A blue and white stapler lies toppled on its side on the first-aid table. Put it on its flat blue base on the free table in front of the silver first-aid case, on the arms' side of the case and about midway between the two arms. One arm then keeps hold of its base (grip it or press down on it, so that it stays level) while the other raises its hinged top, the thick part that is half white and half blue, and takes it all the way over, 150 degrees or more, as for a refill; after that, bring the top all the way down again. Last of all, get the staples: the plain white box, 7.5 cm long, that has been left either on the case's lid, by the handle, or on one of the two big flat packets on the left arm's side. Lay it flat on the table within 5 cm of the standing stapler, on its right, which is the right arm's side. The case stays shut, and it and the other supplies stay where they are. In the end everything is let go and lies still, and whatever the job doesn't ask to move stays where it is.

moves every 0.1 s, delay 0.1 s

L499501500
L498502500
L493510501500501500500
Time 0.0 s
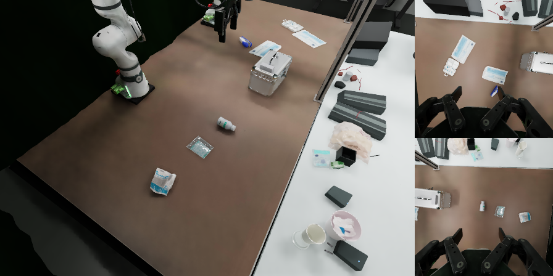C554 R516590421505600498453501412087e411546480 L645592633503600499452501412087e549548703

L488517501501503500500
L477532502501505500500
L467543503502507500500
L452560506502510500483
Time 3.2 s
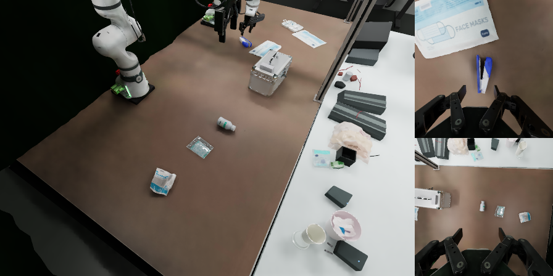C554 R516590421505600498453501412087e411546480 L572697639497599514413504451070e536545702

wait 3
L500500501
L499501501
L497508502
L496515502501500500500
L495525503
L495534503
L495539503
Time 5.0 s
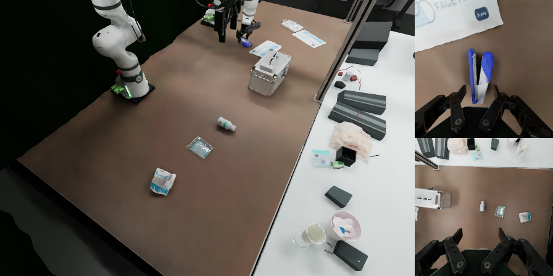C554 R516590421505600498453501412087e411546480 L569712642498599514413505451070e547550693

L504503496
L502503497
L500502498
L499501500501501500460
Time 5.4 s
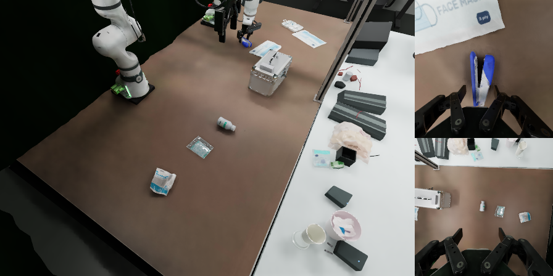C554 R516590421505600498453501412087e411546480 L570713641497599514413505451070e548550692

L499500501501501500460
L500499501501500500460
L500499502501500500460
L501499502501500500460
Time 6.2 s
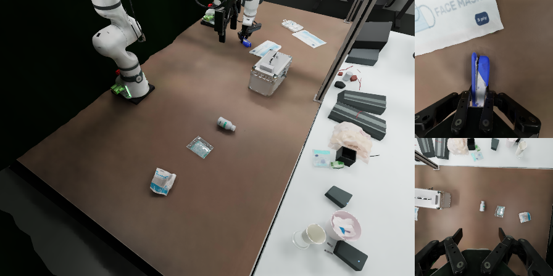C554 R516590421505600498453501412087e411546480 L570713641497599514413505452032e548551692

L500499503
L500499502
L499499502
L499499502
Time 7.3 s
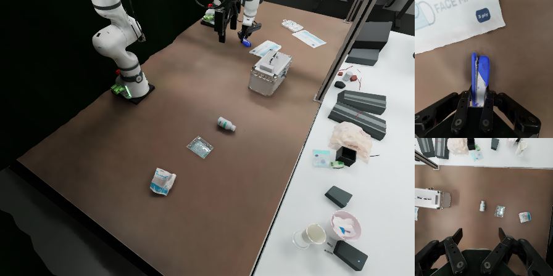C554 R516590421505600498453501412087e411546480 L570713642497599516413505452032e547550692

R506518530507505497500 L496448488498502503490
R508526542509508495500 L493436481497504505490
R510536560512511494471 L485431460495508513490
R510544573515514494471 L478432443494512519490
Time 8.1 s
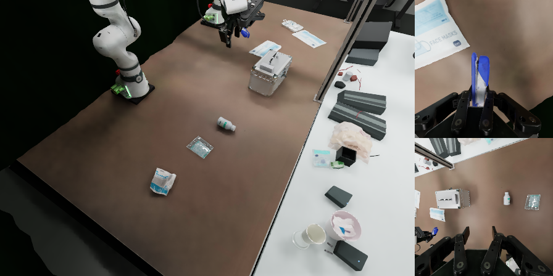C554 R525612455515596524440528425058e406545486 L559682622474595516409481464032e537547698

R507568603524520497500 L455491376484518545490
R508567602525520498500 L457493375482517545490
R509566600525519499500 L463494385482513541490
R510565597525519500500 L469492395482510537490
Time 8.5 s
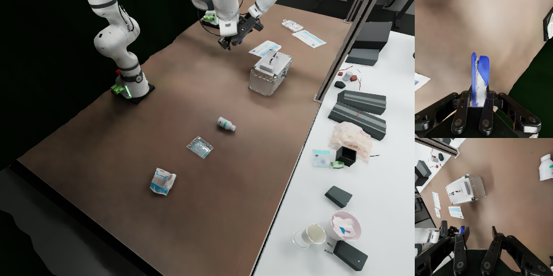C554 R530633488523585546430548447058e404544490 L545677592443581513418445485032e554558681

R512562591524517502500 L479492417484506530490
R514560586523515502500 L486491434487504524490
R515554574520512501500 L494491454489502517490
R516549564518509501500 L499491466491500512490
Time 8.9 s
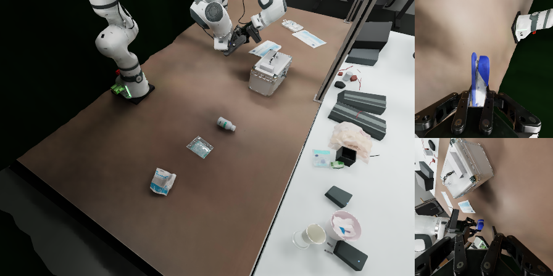C554 R532652519531571563422557474058e410545492 L538676573426566512433426497032e565574668

R515539549515507501500 L501491475493499508490
R515531539512506500500 L501491481493499507490
R516520526508504499500 L501491483494498506490
R516512518506503498500 L501492484494498506490
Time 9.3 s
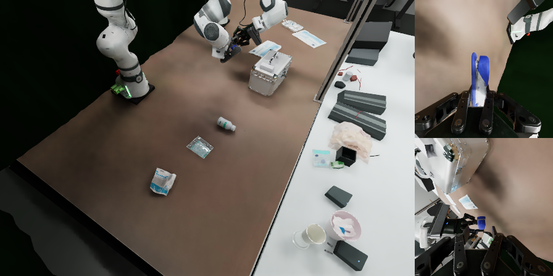C554 R533665536533562571418557489058e420548491 L537676569423563511436423499032e567578666

R515504510503502498500 L501495487495498505490
R513500505502502498500 L501498492497499504490
R511498502 L501500496
R510498502
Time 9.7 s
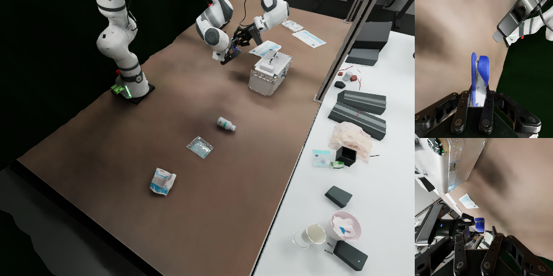C554 R535667539534559573418557492058e424550491 L537674565421561508439421502032e568579665

R509498502
R509499502 L501498502
R507499501 L500498502
R505500501 L500499502
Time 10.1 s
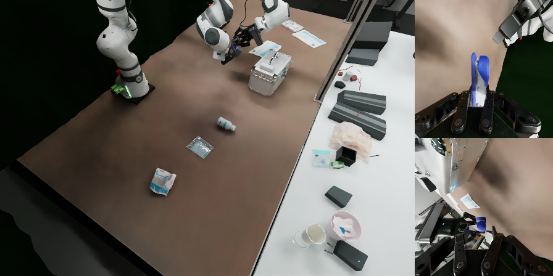C554 R536666539535558573419558493058e425550491 L538674565420559507441420502032e569580665

R503501500
hold
hold
hold
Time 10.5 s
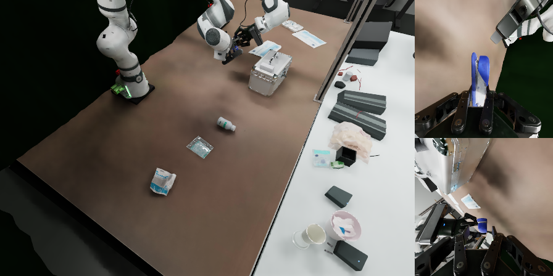C554 R537667539536558573419558494058e426551490 L538674565420559507441419502032e569580665

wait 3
R499499501499500500500
hold
R501503507497500499500
R503506513496500499500
R506511520497500499500
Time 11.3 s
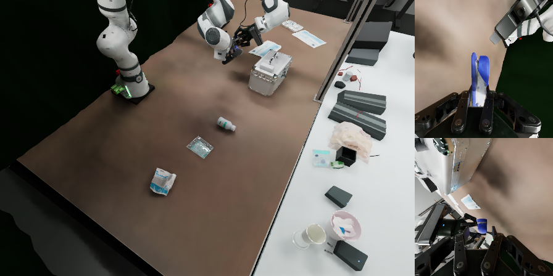C554 R538667540536559572419559492058e426551491 L538674565420559507441420502032e569580665

R510516524
R512520523
R514522520
R512518513
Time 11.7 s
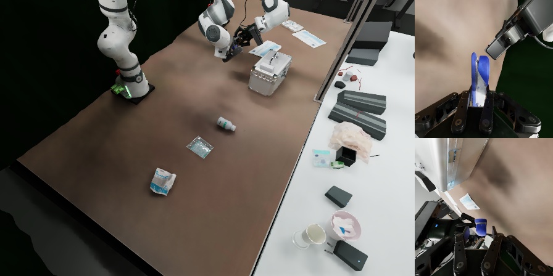C554 R539670547537561571420559491058e429552492 L537674565420559507441420502032e569580665

R510512508
R508507503
R506502501
R504501500
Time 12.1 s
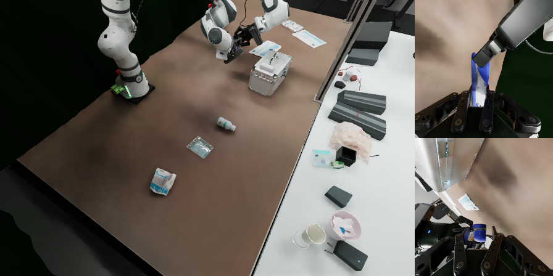C554 R541674550536560571419559491058e433555492 L537674566420559507441420502032e569580665

R503500500
hold
hold
hold
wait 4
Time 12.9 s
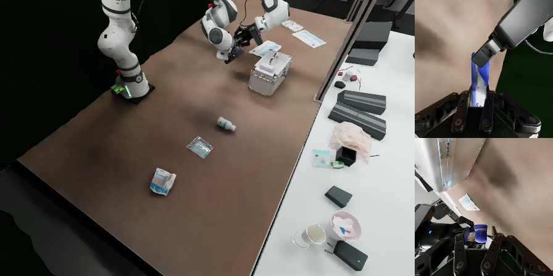C554 R542674550537560571420559492058e434555492 L538674566420560507440420502032e569580665

hold
hold
R499500500500500500460
R499500500500500500460
R499500500500500500460
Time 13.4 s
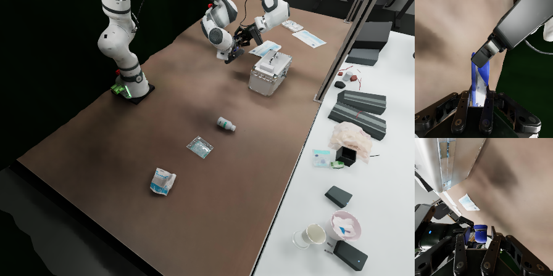C554 R542674550537560571420559492050e434555492 L538674566420560507440420502032e569580665

R499500500500500500460
R499500500499500500465
R499500500499500500466
R499500500500500500466
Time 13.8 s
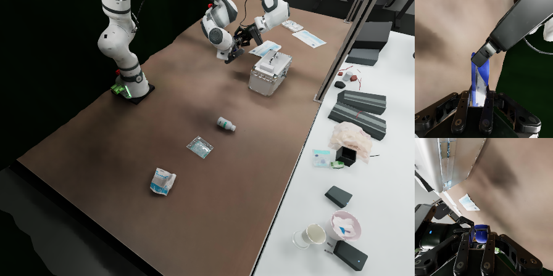C554 R542674550537560571420559492034e434555492 L538674566420560507440420502032e569580665

hold
L500500499500500499526
L500500499500500499526
L500499499500500499526
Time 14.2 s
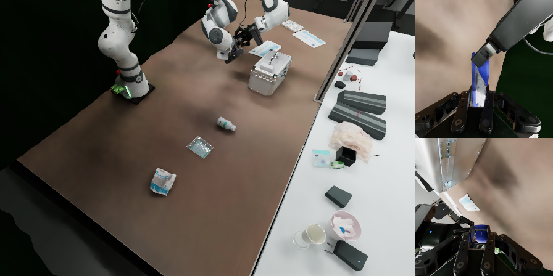C554 R542675550537560571420559492034e434555492 L538674566420560507440420502039e568579665

L501500499500500499519
R499498500 L509496499500500500510
R499498500 L517491498
L529483497
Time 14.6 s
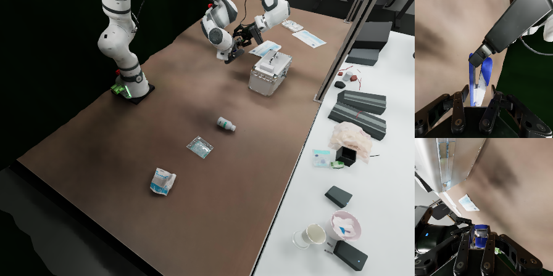C554 R542675550537561570420559491034e434555492 L538673565421561507439421502058e568579666

R499499500 L538475497
R500512499503506507490 L538473499
R500526497505512514490 L535476500
R501550495510522525490 L522488499499502500500
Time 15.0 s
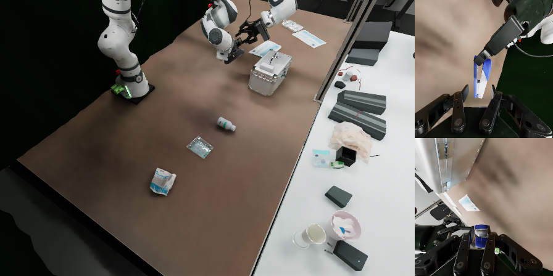C554 R542676550537560570418557494034e435556492 L547667564422562506438421502058e569579666

R503570494513530534490 L511499498498503498500
R506581494515535539490 L501514495494506491500
R511585495516537540490 L496524491490508484500
R515571496514532533490 L492536485484512474500
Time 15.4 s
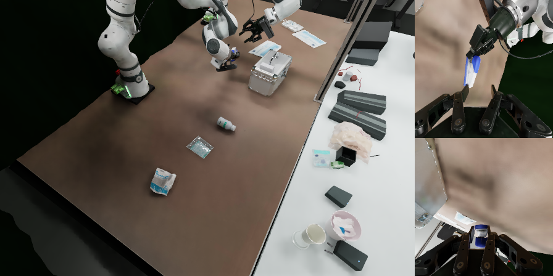C554 R539694547537565567407528523034e444562491 L552666563426567505434425504058e569578666

R517556497511526525490 L488543485481515467500
R517534497507518516490 L487547487481518462500
R515518498504511509490 L488549490482520460500
R513508499502507505490 L491547493485521461500
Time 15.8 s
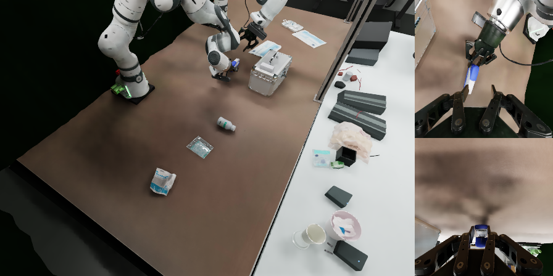C554 R540711547535567565411502546034e454573490 L548679554453588499414454524058e560574664

R511504499501505503490 L493545494488520463500
R509504499500504502490 L497537497492516470500
R508506499500503502490 L499529498495512477500
R507507499 L502519501498507485500
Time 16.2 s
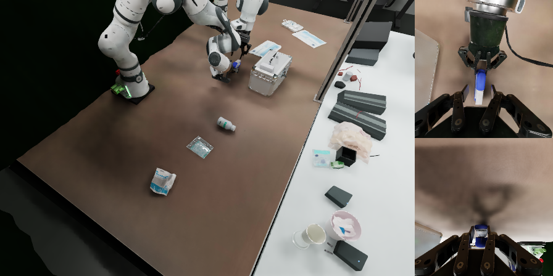C554 R541712547536567565413500549034e455574490 L544691550487599493411492545058e549570662

R508508498 L506513503499504491500
R508508498 L507508505500501496500
R508507498 L506507506
R508505498 L504506506
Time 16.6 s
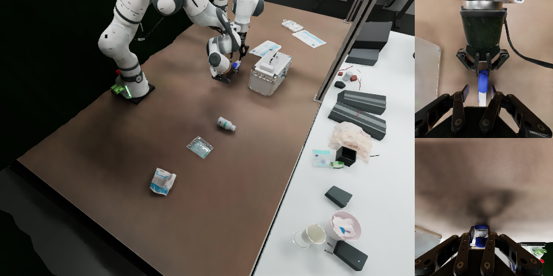C554 R541713547536567565413499549034e456575490 L545693549496600491413501549058e545570660

R507504498 L501507506
R507503498 L499506505
R507503498 L499505504
R506502499 L500502502
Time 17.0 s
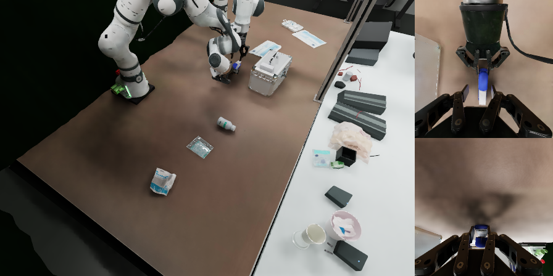C554 R542714547536567565413499549034e456576490 L545694551497600492413502549058e545570660

R504502500 L500501500
R502502500
R500502500
R499502499
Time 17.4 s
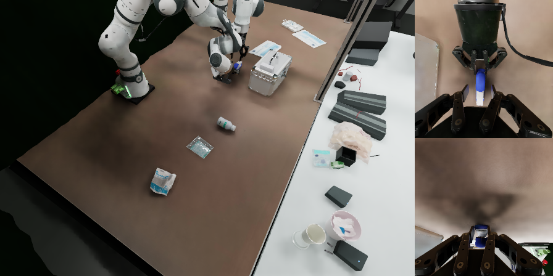C554 R543714547537567564414499550034e457576490 L545695551497600492413501549058e545570660

R499502499
R498502499
R498502499
R498502499
R498502499
R498502499
R498502499
R498502499 L501500499501501499500
R498502499 L501501499
R498503499 L501508498503503498500
R498504499 L501515498504503498500
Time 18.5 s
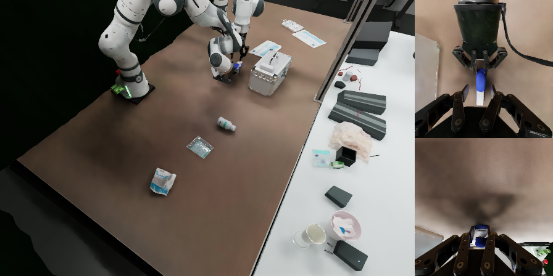C554 R544714547537567564414499551034e457576490 L546695551498600492413502550058e545571660

R498504499 L501526497505503498500
R498505499 L500535497505503499500
R498505499 L499540496504502499500
R498505499 L498540495503501499500
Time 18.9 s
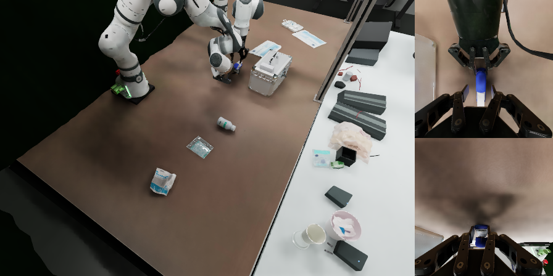C554 R544714547537567564414499551034e457576490 L546700552499600494415502552058e546573658

R498505499 L498532493
R498505499 L498524491
R498505499 L498515491
R498505499 L499509491
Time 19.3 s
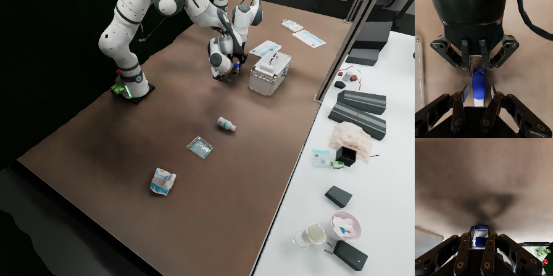C554 R544714547537567564414499551034e457576490 L546709552499600496415501552058e546578655

R498505499 L499505492
R498505499 L499505493
R498505499 L499505494
R498505499 L499506495
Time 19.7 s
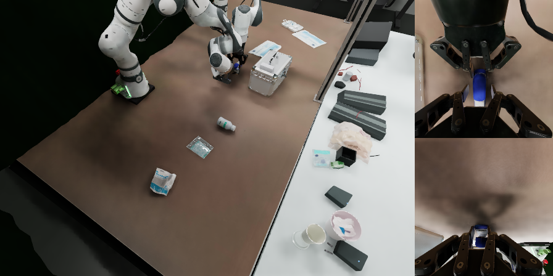C554 R544714547537567564414499551034e457576490 L546709552499600496415501552058e546578654

R498505499 L498506495
R498505499 L499505496
R498505499 L500503497
R498505499
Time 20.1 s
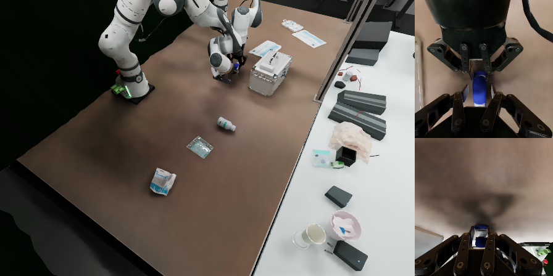C554 R544714547537567564414499551034e457576490 L545710550500600496415502553058e546579653

R498505499
R498505499
R498505499
R498505499 L499499502
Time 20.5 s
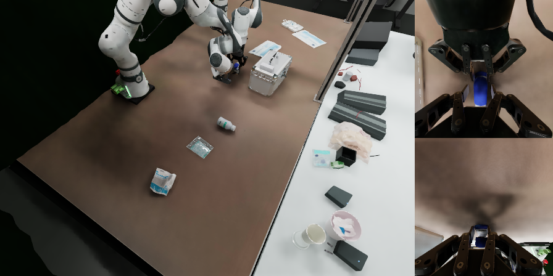C554 R544714547537567564414499551034e457576490 L546710550500600496415502552058e546580653

R498505499 L499499502
R498505499 L499499502
R498505499 L499499502
R498505499 L499499502
R498505499 L499499502
R499504499 L499499502501500501460
R499503499 L499499502501500501460
R499501499498499501490 L499499502501500501460
R500500500 L499499502501500501460
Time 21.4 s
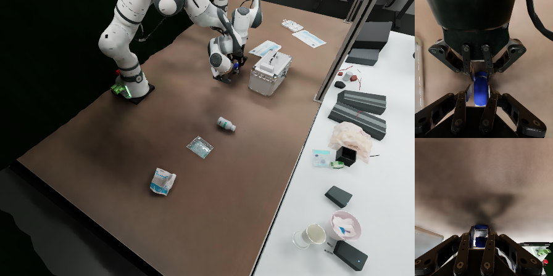C554 R544714547537567564414499551034e457576490 L546710550500600496415502552040e546580653

L499499502500500501465
L500499502500500500469
L500499502500501500469
L500499502500501500469
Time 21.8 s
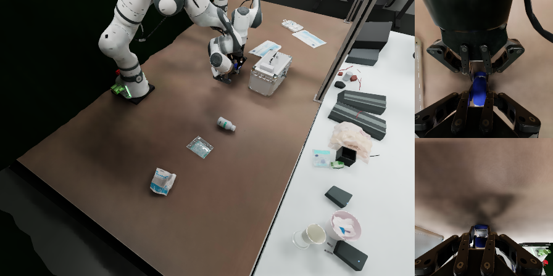C554 R544714547536568564414499550034e457576491 L546710550500600496415502552031e546580653

hold
hold
hold
hold
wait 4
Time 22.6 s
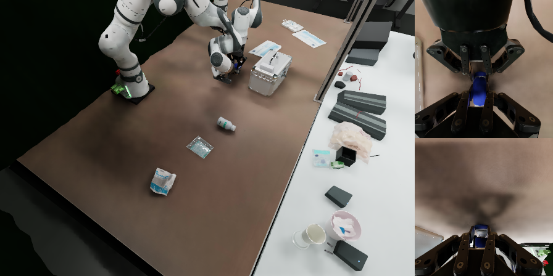C554 R544714547536568564414499550034e457576491 L546710550500600496415502552031e546580653

hold
hold
hold
hold
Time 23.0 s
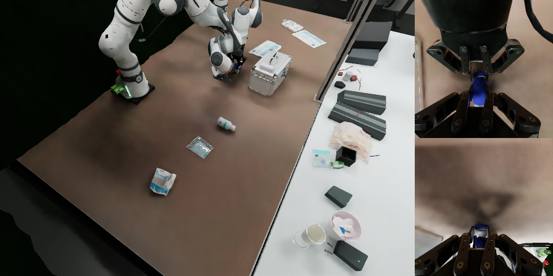C554 R544714547536568564414498550034e457576491 L546710550500600496415502552031e546580653

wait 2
L500500499
L500501498
L500500498498500501490
L500498498497500502490
L500496499494500504490
L500494499492500505490
L500491499489500508490
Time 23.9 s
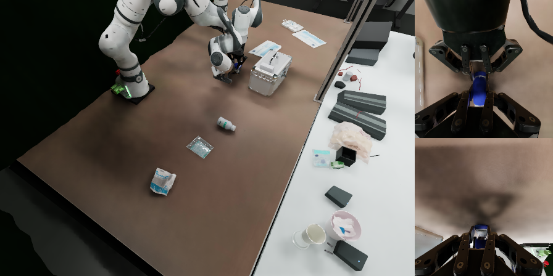C554 R544714547536568564414499550034e457576491 L546709550498600493415502553031e547578655

L501489500487500509490
L501486500484500511490
L502484501482499512490
L502483503480499513490
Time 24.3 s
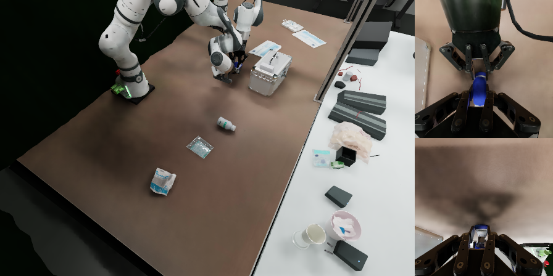C554 R544714547536568563414498551034e457576491 L546706551490598481416502553031e553575659

L503482504480499514490
L502482506480498514490
L501483507480498514490
R499499498 L501486507480498514490
